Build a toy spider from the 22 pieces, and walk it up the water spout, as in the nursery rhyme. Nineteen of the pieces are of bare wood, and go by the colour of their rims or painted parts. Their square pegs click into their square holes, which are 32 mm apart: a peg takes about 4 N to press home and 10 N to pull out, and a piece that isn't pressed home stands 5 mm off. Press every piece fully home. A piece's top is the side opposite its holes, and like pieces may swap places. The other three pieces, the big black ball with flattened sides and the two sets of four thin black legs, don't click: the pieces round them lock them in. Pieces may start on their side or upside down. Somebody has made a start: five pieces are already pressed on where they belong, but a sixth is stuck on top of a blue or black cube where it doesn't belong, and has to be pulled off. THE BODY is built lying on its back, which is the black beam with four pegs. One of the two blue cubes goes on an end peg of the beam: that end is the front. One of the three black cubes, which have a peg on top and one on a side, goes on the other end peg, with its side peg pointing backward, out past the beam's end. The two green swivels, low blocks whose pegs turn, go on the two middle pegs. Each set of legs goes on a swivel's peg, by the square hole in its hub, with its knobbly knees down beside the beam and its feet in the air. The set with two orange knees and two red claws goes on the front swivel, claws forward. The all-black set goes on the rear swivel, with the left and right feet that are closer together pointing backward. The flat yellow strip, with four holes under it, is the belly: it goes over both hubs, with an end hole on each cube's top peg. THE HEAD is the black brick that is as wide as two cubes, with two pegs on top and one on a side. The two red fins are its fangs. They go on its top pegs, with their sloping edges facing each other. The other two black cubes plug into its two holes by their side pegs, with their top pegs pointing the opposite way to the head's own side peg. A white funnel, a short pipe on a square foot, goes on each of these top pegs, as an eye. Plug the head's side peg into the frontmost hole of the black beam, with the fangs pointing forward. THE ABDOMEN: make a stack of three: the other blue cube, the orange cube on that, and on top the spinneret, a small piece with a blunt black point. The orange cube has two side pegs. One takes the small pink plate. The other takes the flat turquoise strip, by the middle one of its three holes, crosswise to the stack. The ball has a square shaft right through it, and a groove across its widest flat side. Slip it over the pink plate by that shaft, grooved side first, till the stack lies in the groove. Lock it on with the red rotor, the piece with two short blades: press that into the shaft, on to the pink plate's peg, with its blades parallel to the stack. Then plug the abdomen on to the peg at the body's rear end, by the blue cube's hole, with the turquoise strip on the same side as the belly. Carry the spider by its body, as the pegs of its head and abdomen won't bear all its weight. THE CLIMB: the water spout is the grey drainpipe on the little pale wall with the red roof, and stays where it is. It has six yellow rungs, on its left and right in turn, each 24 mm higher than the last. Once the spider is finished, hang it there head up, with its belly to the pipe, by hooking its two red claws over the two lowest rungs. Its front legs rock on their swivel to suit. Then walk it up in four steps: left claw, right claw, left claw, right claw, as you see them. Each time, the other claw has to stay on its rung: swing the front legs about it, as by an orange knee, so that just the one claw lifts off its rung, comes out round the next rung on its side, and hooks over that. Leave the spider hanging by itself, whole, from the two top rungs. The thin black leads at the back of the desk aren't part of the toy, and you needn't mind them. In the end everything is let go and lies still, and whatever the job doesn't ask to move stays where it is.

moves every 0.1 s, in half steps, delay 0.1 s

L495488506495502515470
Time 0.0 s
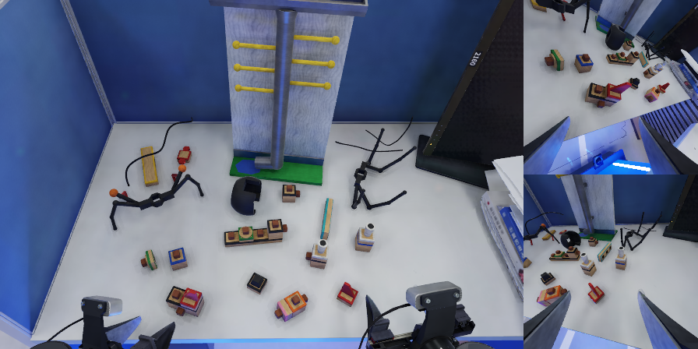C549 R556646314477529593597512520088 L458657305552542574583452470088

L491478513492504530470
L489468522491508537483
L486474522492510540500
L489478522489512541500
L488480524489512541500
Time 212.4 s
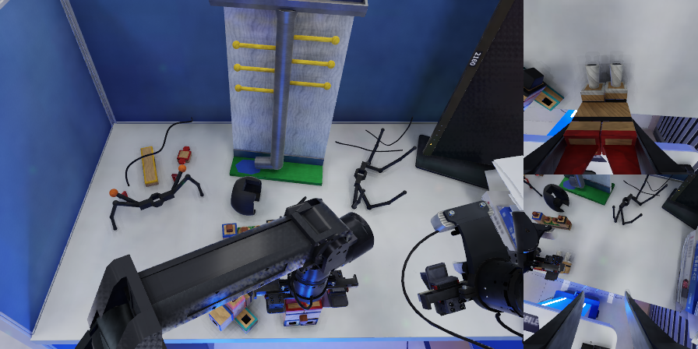C549 R567623312484580558597501525053 L521661313500600501600500506063

hold
L498514499497500503490
L496526499
L493530496496500505490
L491528495495500506490
L490530494495500509490
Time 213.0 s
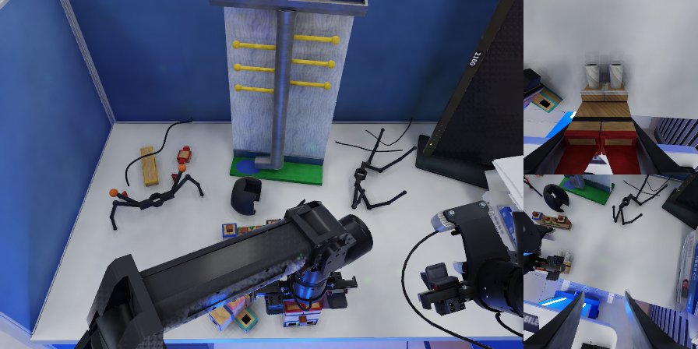C549 R567623312484580558597501525053 L521662313500600501600500505063

L488536492494500510490
L487536494494500510490
L487534494494500510490
L487534494494500510490
L488534492494500510490
L491524495495500506490
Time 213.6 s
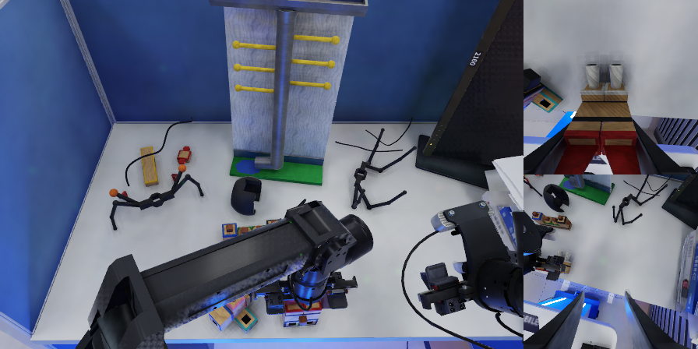C549 R567623312484580558597501525053 L521662313500600500600500505063

L494516498497500503490
L498510499499500502490
L502502501498500499490
hold
L502504501
L502504501
L501504498
L501504498
L502504501
L500504500
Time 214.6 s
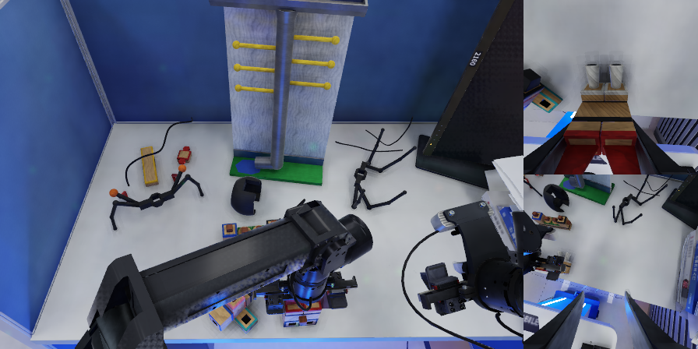C549 R567623312484580558597501525053 L521662313500600500600500505063

L501504498
L501504498
L500504500
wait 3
L503504500500500500517
L503502500500500500517
L502486501500500500516
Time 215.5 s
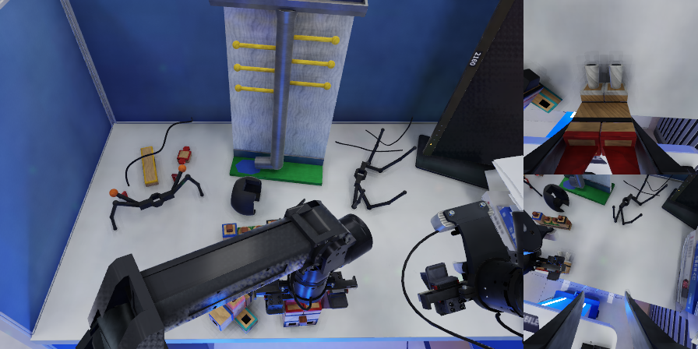C549 R567623312484580558597501525053 L521663313500600500600500505071

L496460499
L496448502
L493444502
L488450516504504498500
L484458531507508498500
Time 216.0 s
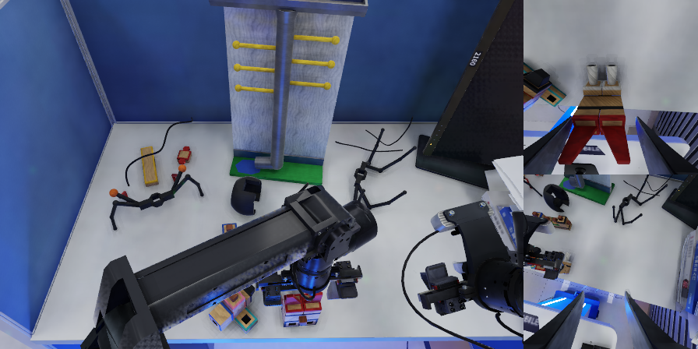C549 R567623312484580558597501525053 L522655314502600500600498505081

L482464548512510495500
L480468557515510495500
L476478564517512493500
L474478573521514491500
L483480554518510492500
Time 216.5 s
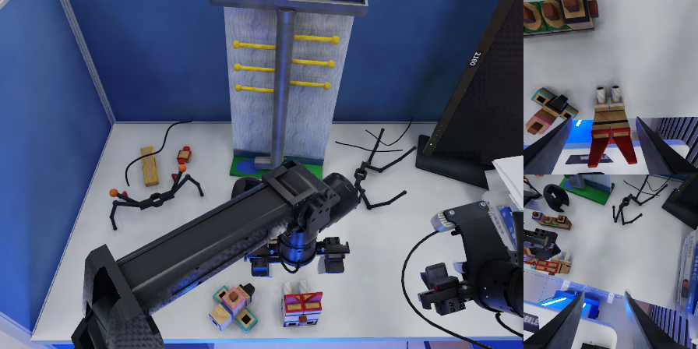C549 R567623312484580558597501525053 L518652327506599508600494498081

L480480554520510496500
L475480560522512496500
L470478572524512494500
L463476576525512495500
L461478572525512498500
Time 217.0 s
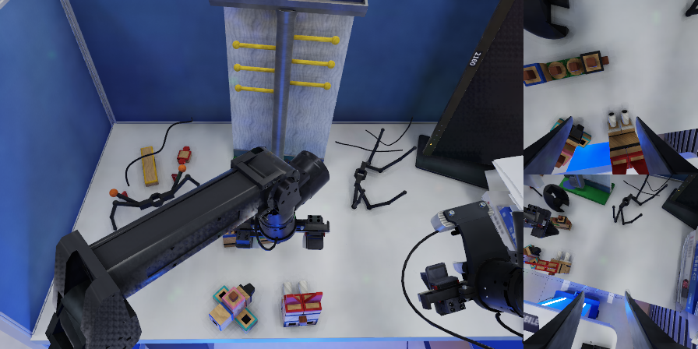C549 R567623312484580558597501525053 L511651341512597521599490488081

L464480566527512499500
L462478565527512499500
L455478567528510501500
L454478566527508502500
L459486557524508502500
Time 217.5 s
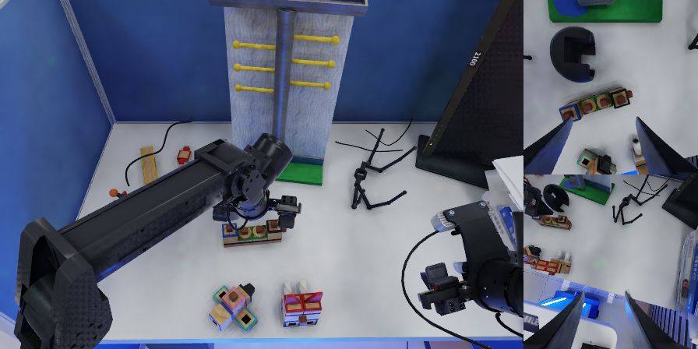C549 R567623312484580558597501525053 L501651356514592536598494479081

L466492545521508503500
L471492536519506503500
L478488531517504502500
L489484522513502500500
L496488517510500501500
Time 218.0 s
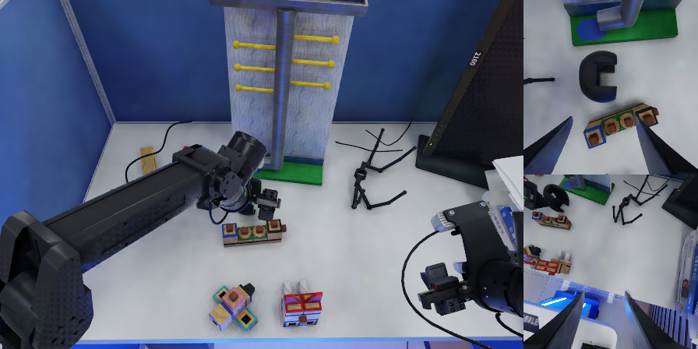C549 R567623312484580558597501525053 L493654364513588545597499474081

L497492516508500499500
L495496515507500498500
L497498516
L498498514
L501500511506502500500
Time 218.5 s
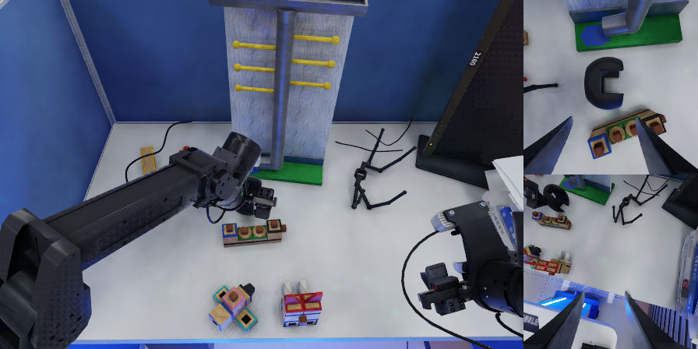C549 R567623312484580558597501525053 L491655367513587548597500474081

L501502511
L501498508
L502494507
L503490503
L503490503
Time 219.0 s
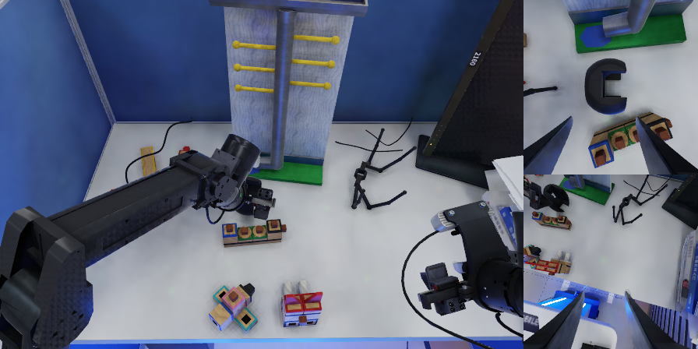C549 R567623312484580558597501525053 L491657368513586549596500473081

L503490503
L503490503
L503490503
L503490503
L503492503
L502494501
L499496502
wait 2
L501510508
L502520513
L502522513
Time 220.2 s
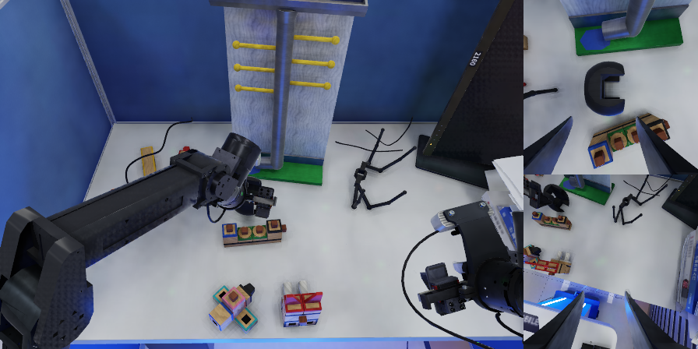C549 R567623312484580558597501525053 L492656370514585550596500473081

L502528510
L502524510
L502524510
L502522510
L502520510
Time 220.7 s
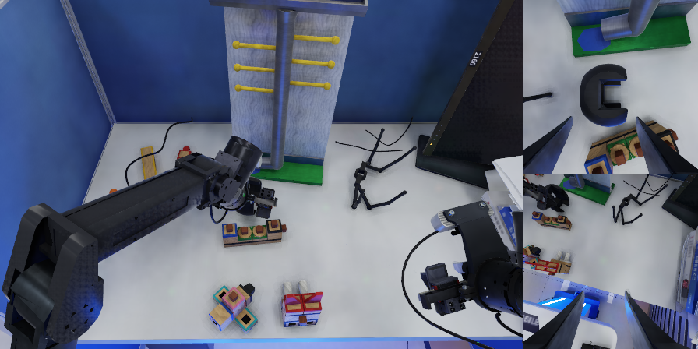C549 R567623312484580558597501525053 L492660371514585550596500473081

L502522510
L501520508
L502516504
L502510501
L502510501499500502460
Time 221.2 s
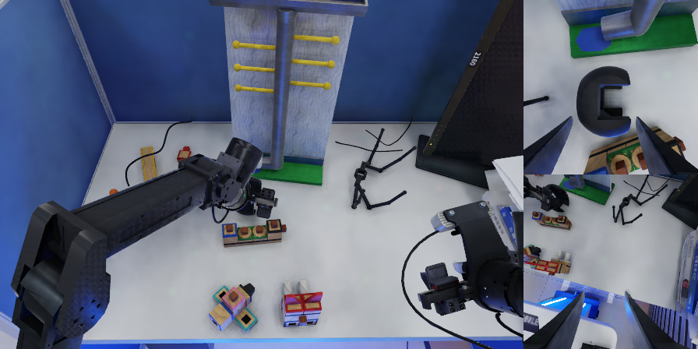C549 R567623312484580558597501525053 L492662373513585550596500473081

L500510500499500502460
L500510497499500502460
L500508497499500502460
L500508497499500502460
L500508497499500502460
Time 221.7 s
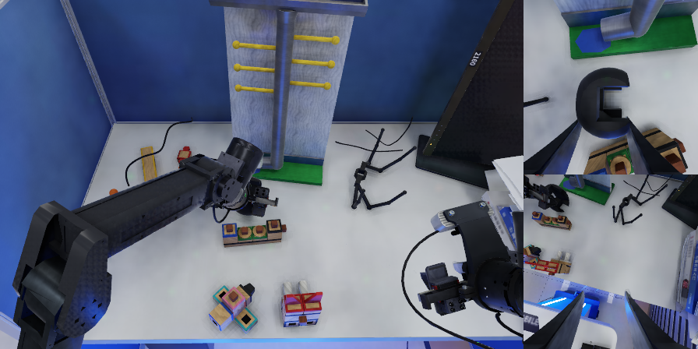C549 R567623312484580558597501525053 L493662373513585551596501474055

L498508499
L500506497
L500506497
L498506499
L498506499
L498506499
L498504499
L498504499
L498504499
L498504499
L498504499
hold
L498504499
L498504499
L500482497
L500458497
L504434490502508507490
L510410488506514511490
L515404489511514512490
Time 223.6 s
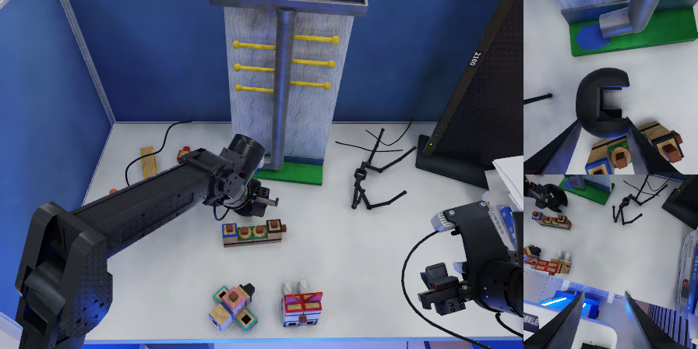C549 R567623312484580558597501525053 L493658371510588547595505469055

L512398484515518516490
L508400475517522523490
L504422483514516517490
L506432481514518517490
L504438474514522523490
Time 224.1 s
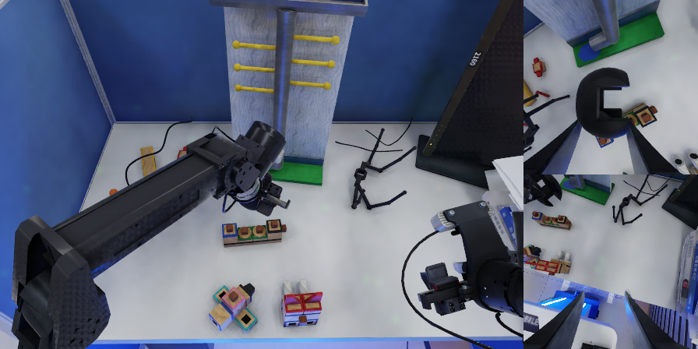C549 R567623312484580558597501525053 L496646366505586551587521455055

L505436470518526528490
L510438467521528528490
L505448467519528530490
L502450470519526530490
L502450473519526527490
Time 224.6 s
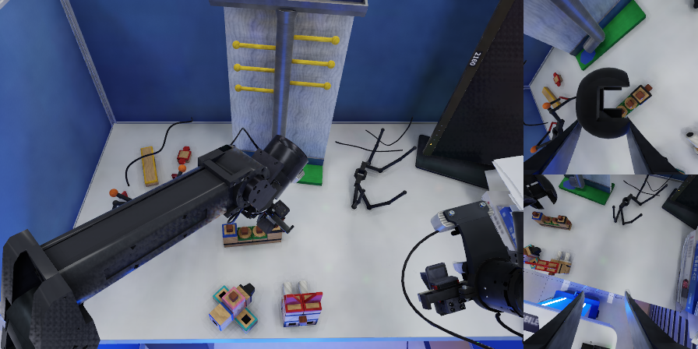C549 R567623312484580558597501525053 L498640357498582557568543441055

L502452473519526527490
L504452474521524528490
L502452473521524528490
R485496508491506511535 L501452472519524530490
R467492517480510523535 L499452473519524530490
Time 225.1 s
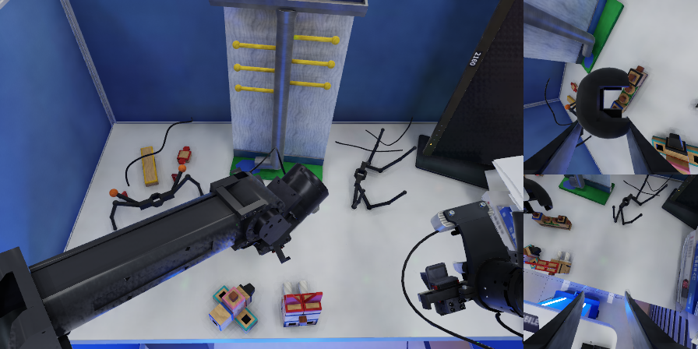C549 R567622312484580558597501525060 L500637348492576565539562432055

R456492517474514530521 L498452472521524528490
R453494515473516532500 L498452472521524528490
R454494513471518530500 L498450472521522528490
R454496513468520528500 L497450473522520530490
R454498513468520525500 L495452472521520531490
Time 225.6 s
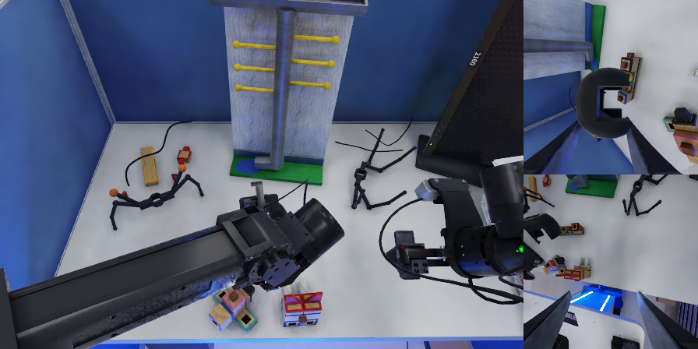C549 R556621319471586542596528509087 L500634338488566574502575434055

R454498513468520525500 L494452471521520531490
R453500512466520524500 L494456471521520531490
R451502511465520522500 L494460471521520531490
R452502509465520520500 L494468471522518530490
R452502509463520518500 L494472471522518530490
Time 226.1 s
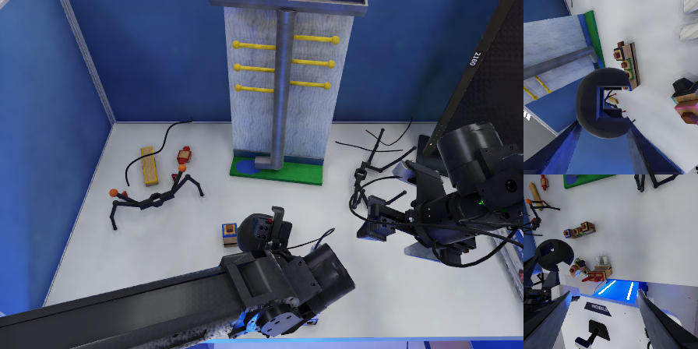C549 R546621323462589526590542487087 L499632331486556582471577443055

R452506509462520517500 L494494471522516530490
R451508508461522514500 L494514471522516530490
R451508505461522514500 L491528474522512524490
R451508505461522511500 L489530480521510518490
R452510504460522510500 L494504492518504507490
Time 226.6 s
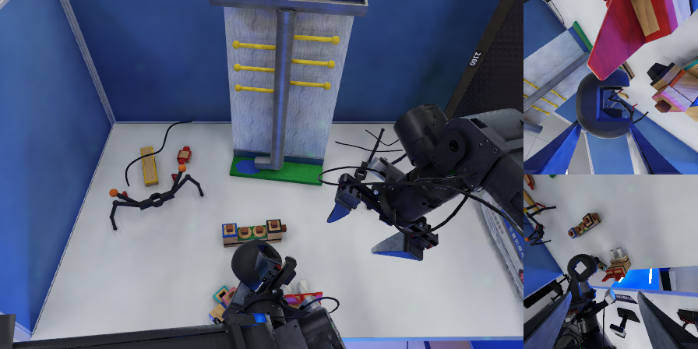C549 R535623327455589507581544461087 L497641322487544589443570457055

R452510504460522510500 L500480503513500498490
R452510501459522507500 L502468507511496494490
R452512501458520506500 L498472506510496495490
R452514498458520503500 L498472506508496497490
R453516496458522503500 L498472506508496497490
